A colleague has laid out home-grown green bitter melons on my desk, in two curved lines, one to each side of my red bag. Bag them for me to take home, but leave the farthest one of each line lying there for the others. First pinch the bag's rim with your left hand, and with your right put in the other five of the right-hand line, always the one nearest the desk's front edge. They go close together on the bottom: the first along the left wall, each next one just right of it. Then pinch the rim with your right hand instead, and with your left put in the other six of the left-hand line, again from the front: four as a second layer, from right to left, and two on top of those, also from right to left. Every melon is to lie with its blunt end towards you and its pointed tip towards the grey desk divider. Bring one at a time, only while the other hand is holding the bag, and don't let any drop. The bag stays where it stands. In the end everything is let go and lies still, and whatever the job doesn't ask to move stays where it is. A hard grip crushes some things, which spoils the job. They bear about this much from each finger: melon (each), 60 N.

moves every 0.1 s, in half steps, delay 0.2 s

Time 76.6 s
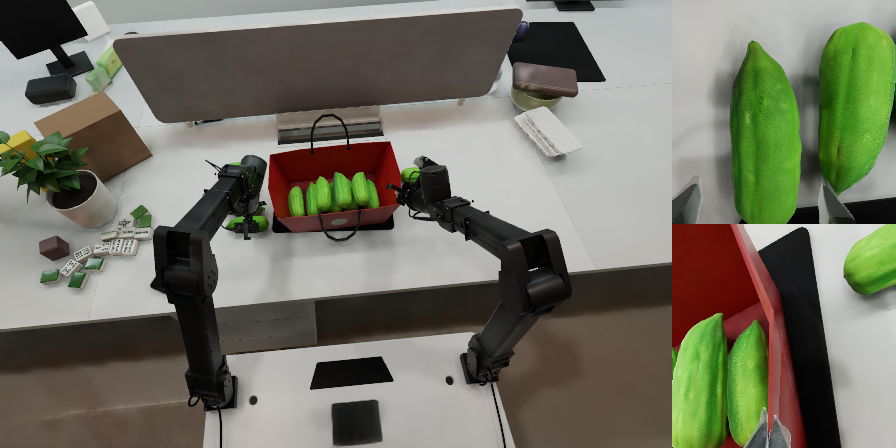C559 R541704397466565569585553492003 L435713382476595520496479598056

L498504496
L498504496
L498504496
hold
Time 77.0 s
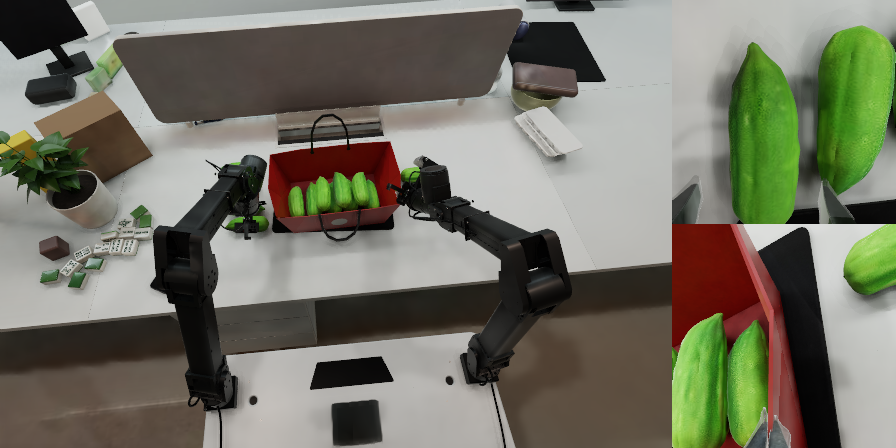C559 R541704397466565569585553492003 L435713382475595520495478598056

hold
hold
L497520506
L495542510
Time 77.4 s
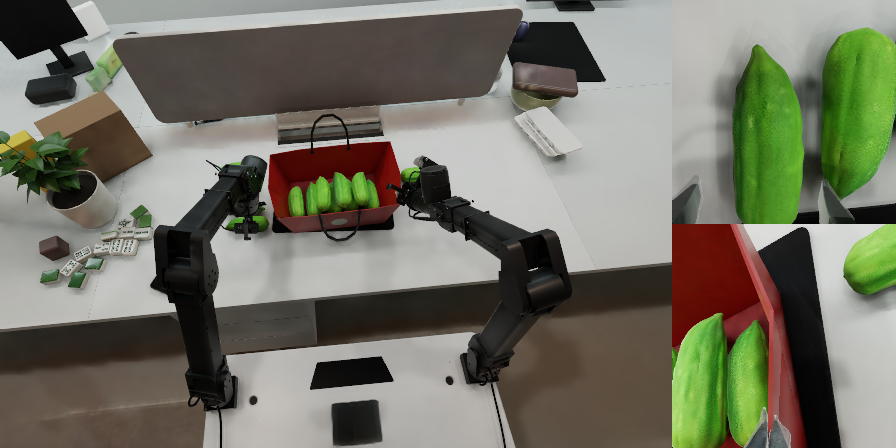C559 R541704397466565569585553492003 L435713381475595519495479598056

L493550511
L493546511
L493536513
L493532511
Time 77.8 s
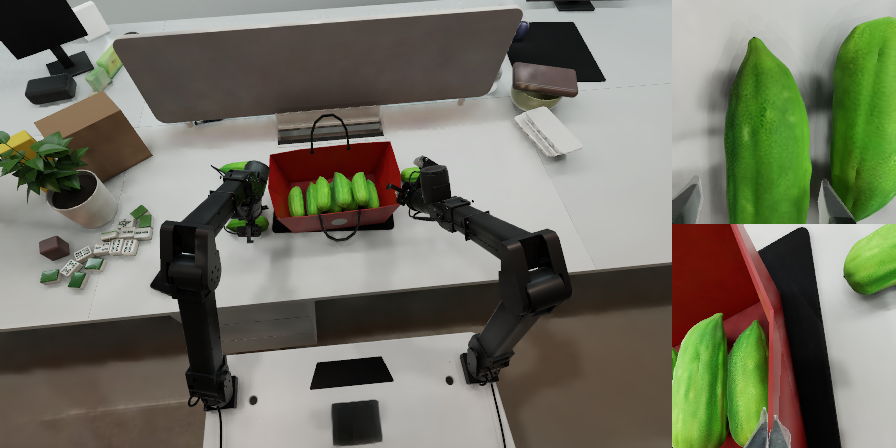C559 R541704397466565569585553492003 L435720382474595518495480598057

L497516506502502500460
L500504500502502500460
L500498500500502500460
L498498500500502500460
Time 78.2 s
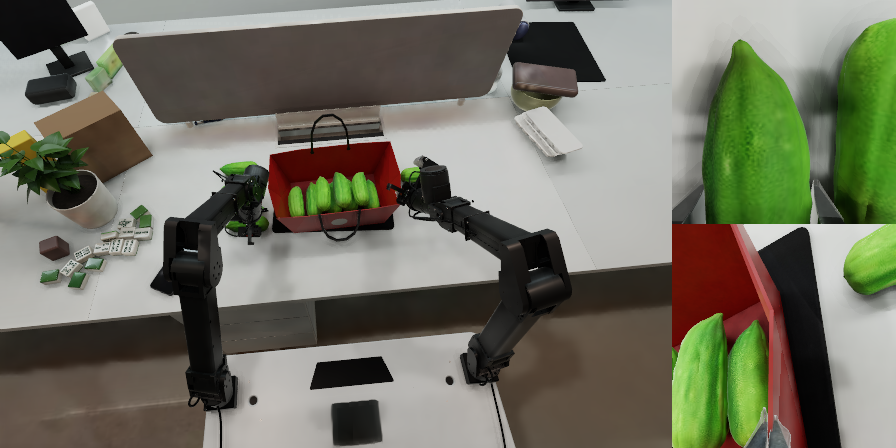C559 R541704397466565569585553492003 L434725384474595519495479598048

L496470498500512498460
L492442495498522496490
L496408498499548494490
L498390504499568494490
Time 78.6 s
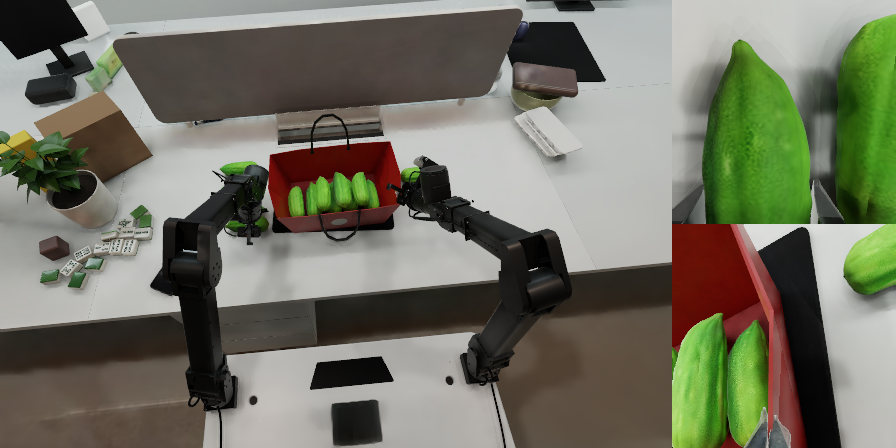C559 R541704397466565569585553492003 L434723383475595519499480598048

L521388508494580497490
L541392512492584501490
L563406515492586503490
L577422516491588505490
